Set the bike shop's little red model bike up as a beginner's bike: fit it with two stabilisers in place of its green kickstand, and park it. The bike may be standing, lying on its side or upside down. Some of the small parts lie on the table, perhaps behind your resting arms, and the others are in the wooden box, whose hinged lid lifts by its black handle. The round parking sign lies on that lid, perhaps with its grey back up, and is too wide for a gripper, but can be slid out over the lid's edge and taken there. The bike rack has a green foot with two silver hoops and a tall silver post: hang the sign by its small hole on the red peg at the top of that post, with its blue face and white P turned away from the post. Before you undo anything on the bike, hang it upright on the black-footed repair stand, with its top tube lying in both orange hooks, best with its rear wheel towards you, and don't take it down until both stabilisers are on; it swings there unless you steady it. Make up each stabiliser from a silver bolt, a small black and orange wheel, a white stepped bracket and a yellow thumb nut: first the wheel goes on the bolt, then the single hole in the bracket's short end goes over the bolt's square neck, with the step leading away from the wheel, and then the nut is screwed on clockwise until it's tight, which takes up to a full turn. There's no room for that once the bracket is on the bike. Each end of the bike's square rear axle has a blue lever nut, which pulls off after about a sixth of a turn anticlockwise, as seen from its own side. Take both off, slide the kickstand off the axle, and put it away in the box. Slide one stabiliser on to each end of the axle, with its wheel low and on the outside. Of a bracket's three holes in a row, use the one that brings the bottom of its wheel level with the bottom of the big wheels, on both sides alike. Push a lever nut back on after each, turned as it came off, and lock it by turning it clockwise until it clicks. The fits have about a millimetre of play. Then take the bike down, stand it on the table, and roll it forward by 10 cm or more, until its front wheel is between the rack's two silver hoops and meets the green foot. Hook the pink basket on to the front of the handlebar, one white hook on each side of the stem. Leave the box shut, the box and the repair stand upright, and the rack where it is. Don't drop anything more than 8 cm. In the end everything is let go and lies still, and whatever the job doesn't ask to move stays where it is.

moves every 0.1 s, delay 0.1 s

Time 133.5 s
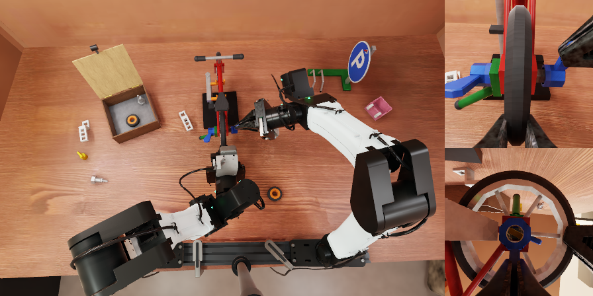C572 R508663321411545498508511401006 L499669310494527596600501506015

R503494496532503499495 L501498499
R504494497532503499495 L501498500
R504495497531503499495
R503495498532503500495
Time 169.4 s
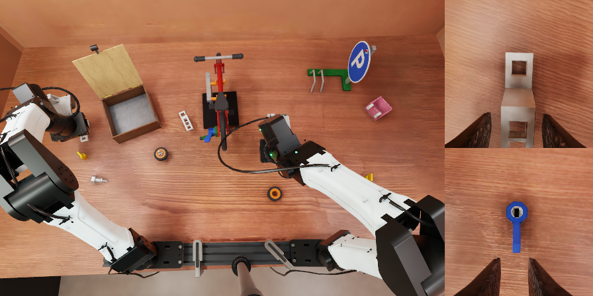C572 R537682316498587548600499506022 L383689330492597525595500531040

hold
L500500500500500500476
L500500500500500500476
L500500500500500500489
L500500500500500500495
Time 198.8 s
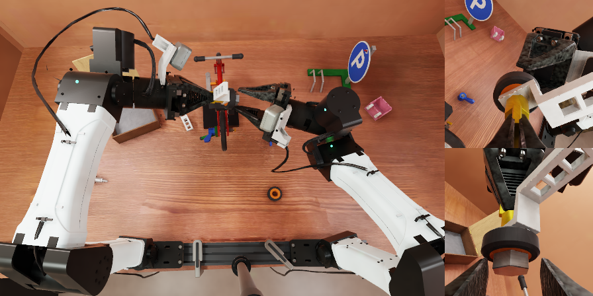C572 R507615318404495528522424561040 L495612317592536514534440428005

R497502501
hold
hold
hold
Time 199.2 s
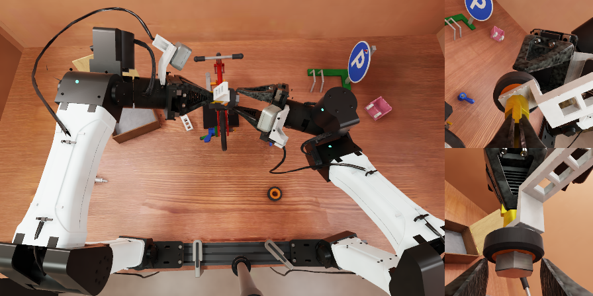C572 R507616318404495529522424561040 L495612317592536514534440428005

R500500500500499500467
R500500500500499500467
R500500499501499500485
R500500499501499500485
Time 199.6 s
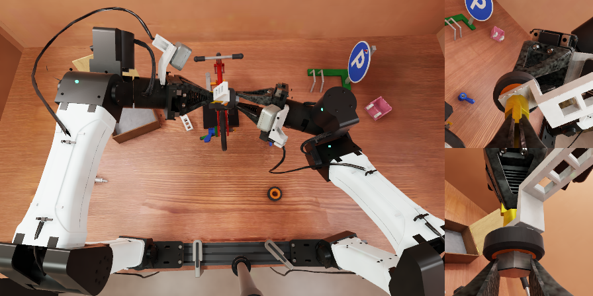C572 R507616318404496529522424562023 L495612317592536514534440428005

R500500499500499500485
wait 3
L500500500500500500517
L500500500500500500517
L500501500500500500512
R501498499
R501498499 L488497499503500500500
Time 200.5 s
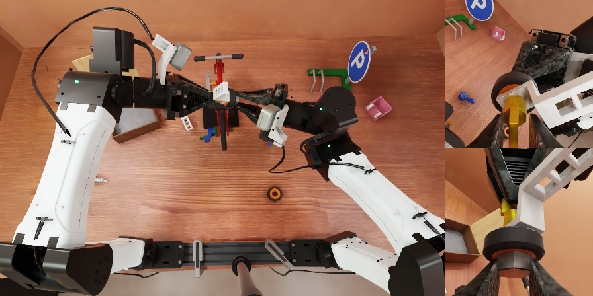C572 R506617318404496529522425562023 L495612317592536514534440428021

R500498499 L475493498505500500500
R500498499 L468489500504499500500
R500498499 L467488504503498500500
R511512503503498494490 L471494487499493502519
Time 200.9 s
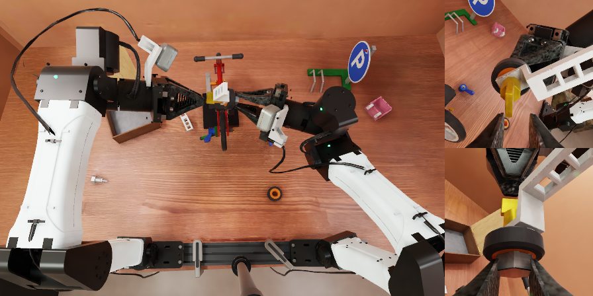C572 R506617318404496528521425562023 L488609314592537514536437431021

R522527506506496488490 L473497471497487504519
R538541508504493486490 L480506452499475508509
R546548506502491486490 L486516443500466512500
R555550501498492491490 L491539461503454514500
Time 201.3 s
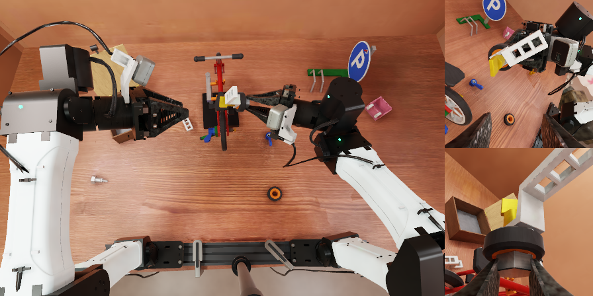C572 R518630322404512526510429569023 L481606301585540534552448432039

R559545498499495497490 L492561486506446514500
R545558497495499496490 L492582509503444512500
R529574496490501494490 L486591525503442511500
R505578497493500488490 L488592529508442514500
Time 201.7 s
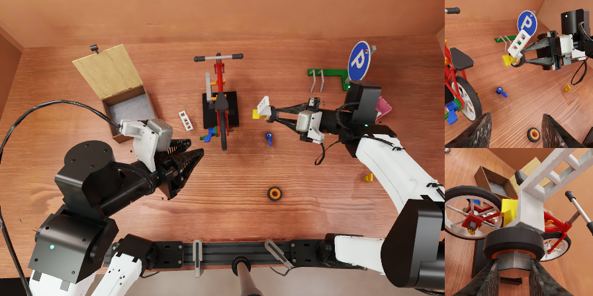C572 R534647323406521525507439579023 L488617292568538562573465441039

R490578498496500484490 L491591524514443516500
R484572495496501484490 L495593519517444517500
R481568489492502485490 L497597516518445519500
R481548489493502490490 L498593513516448518500
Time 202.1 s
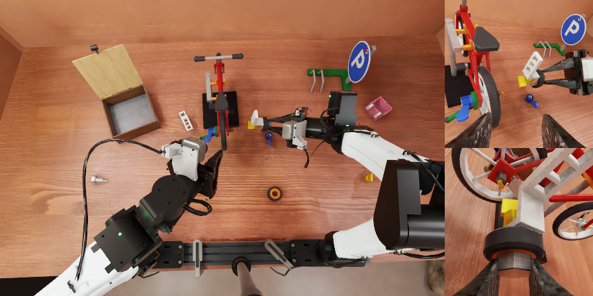C572 R531670325410536525497438578023 L498640298539536585592478467039

R480530491495501494490 L496579509516453517500
R486518490494501497490 L486556506514463514500
R493517487491501499490 L483528506512474508500
R499517487491501499490 L486505505510483502500
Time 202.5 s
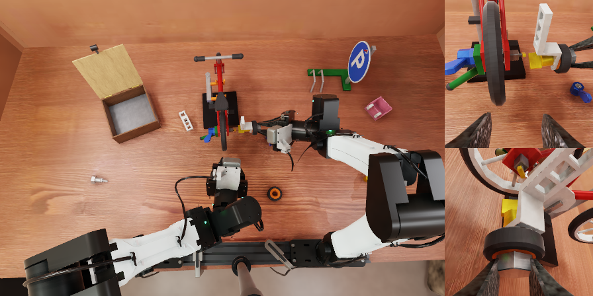C572 R526673326412540526494435576023 L503667299503533594600500496039

R499516487491501500490 L490495504508488499500
R499515486492501500490 L491491503507492497500
R499514486492500500490 L492494502506493498500
R499511489494500500490 L492497501505494500500
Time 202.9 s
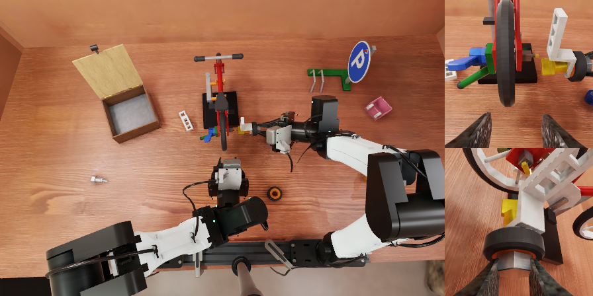C572 R526675325413541526494438578023 L502667300499530595600499502039

R499507493496500500490 L492498500504495500500
R499504495497500500490 L493497500503496500500
R500502497 L495498500502497500500
L496499500
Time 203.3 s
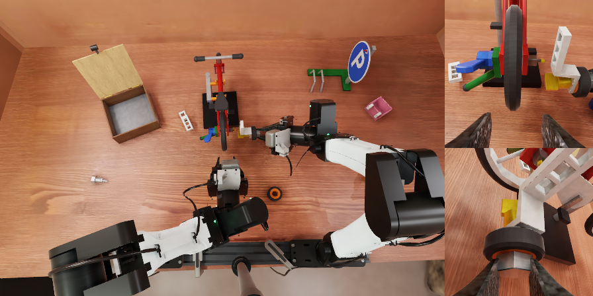C572 R525677323413542525494441580023 L501666300495527596600499505039

L498500500
hold
hold
hold
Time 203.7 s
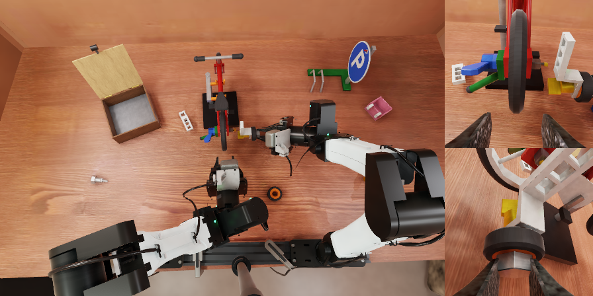C572 R525677323413542524494442581024 L500666300494526596600499507039

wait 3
L498504509499501502500
L497507519499501503500
L496511523498501504500
L493515523497502507500
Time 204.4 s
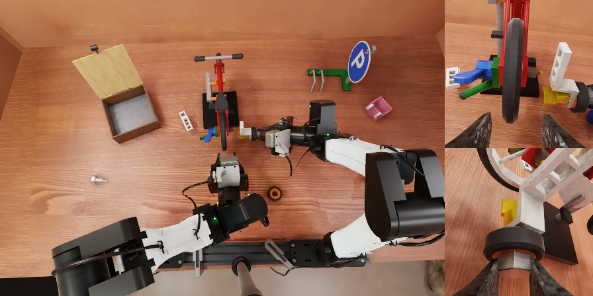C572 R525677323413542524494442581024 L501665304494524597600495507039

L495513517497502505500
L496512512498502505500
L497511506498502504500
L497509503498502504500
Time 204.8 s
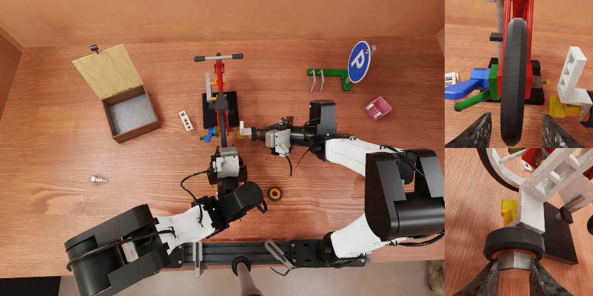C572 R525677323413542524494442581024 L501667309493524597600497508039

L496507502498502503500
L496506502
L495507502
L495507501
